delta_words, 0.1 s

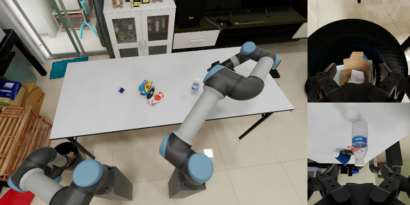R 410 866 817, -83 50 -23, 27 0 -96, 85. L -856 1506 388, 9 76 64, 99 0 -13, 85. Camera 1812, -1 83 55, 100 1 0

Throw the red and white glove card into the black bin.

R close 1 L left 2 up 1 away 1 tipaway 0 open 1
